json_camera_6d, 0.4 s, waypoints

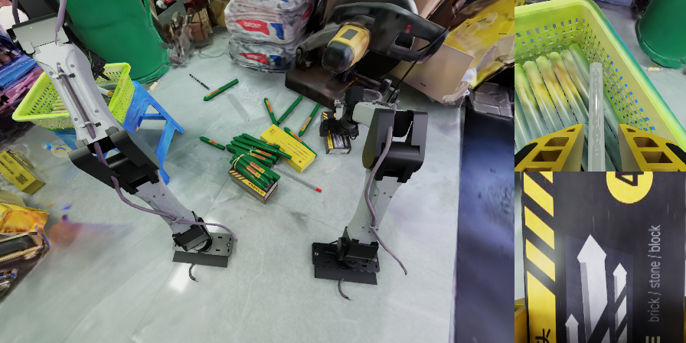R 335 -167 852, 5 8 100, 100 0 -5, 87. L -481 -261 555, -57 -6 82, 44 -87 23, 26. Camera 712, -5 -47 -88
{"right": {"position": [0.335, -0.167, 0.852], "rotation": [0.006, -0.996, 0.085, 0.999, 0.001, -0.052], "gripper": 0.087}, "left": {"position": [-0.481, -0.261, 0.555], "rotation": [-0.699, -0.492, -0.519, 0.438, -0.868, 0.233], "gripper": 0.026}}

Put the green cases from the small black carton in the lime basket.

{"right": {"position": [0.331, -0.193, 0.820], "rotation": [-0.011, -0.999, 0.050, 0.999, -0.013, -0.050], "gripper": 0.076}, "left": {"position": [-0.372, -0.268, 0.514], "rotation": [-0.476, -0.771, -0.423, 0.794, -0.584, 0.171], "gripper": 0.026}}
